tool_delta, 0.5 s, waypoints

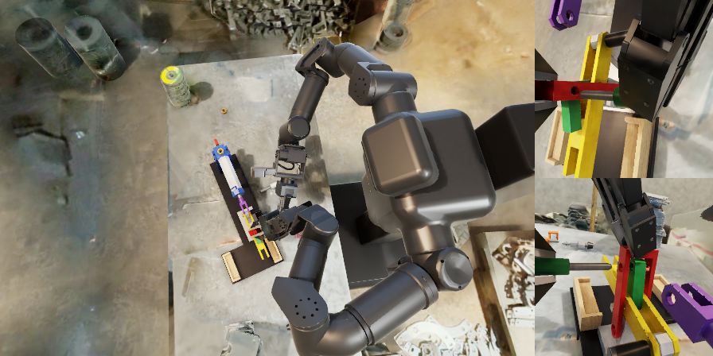R 50 1091 217, -13 44 -89, -20 87 46, 16. L -33 1064 168, -52 85 -4, 40 21 -89, 18. Camera 1220, 0 95 31, 100 0 0

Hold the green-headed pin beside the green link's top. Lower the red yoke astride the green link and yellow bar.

R518501505499499500484 L500500500500500500482
